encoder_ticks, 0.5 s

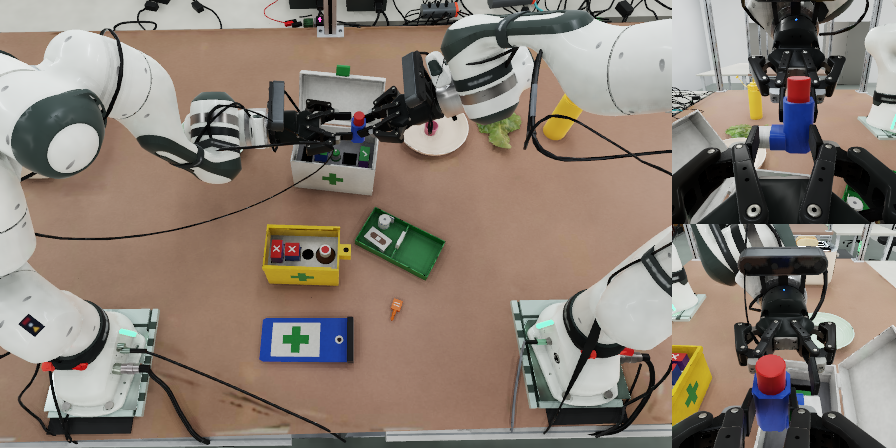R joints 40 2 -2 -135 92 139 -127, 408 -67 248, 2 86 -52, 100 -3 0, 31. L joints -35 25 -1 -124 -123 108 155, 423 -34 232, 1 -100 0, -100 -1 -1, 54. Camera -231 7 1070, 44 -1 -90, -3 -100 0
2499,2066,2021,517,3100,3629,601,31,1650,2338,2035,639,648,3276,3816,54

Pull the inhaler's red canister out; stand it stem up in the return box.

2499,2062,2024,512,3098,3626,604,0,1615,2267,2056,606,649,3294,3776,54
